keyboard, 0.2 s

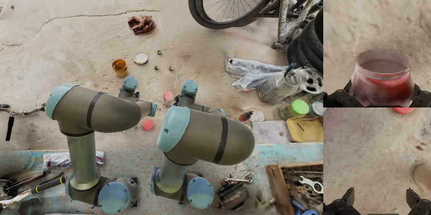R 151 1010 391, -1 100 0, -55 -1 83, 87. L -249 1073 473, -32 95 5, -14 0 -99, 85. Camera 1132, 2 93 38, 100 -2 0

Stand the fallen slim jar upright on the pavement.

R> a11 f3 s3 q1 L> d2 r13 w1 i3 q4 l12 x15
